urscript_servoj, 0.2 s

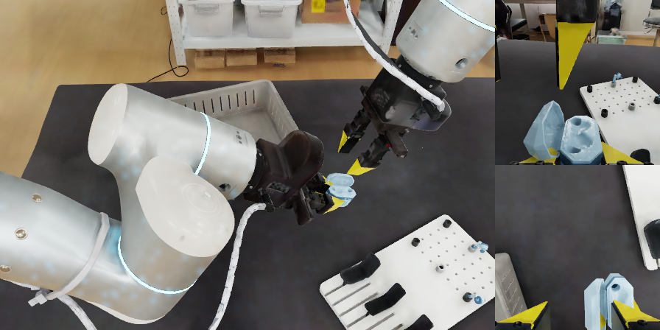R joints 1 -72 38 43 123 178 -67, 541 -118 193, -4 35 -93, -99 -17 -2, 42. L joints -1 -52 -14 129 -23 99 97, 501 -91 141, 14 -80 -58, -98 -17 0, 23. Camera 101 47 681, 66 0 -75, -1 -100 -1
servoj([0.0261, -1.2627, 0.6693, 0.7421, 2.1476, 3.1131, -1.1643]) # right
rq_move(129) # right
servoj([-0.0127, -0.8998, -0.2423, 2.2592, -0.4052, 1.7319, 1.6908]) # left
rq_move(187) # left

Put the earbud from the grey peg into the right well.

servoj([-0.0033, -1.2454, 0.6728, 0.7551, 2.1223, 3.1188, -1.2801]) # right
rq_move(158) # right
rq_move(255) # left
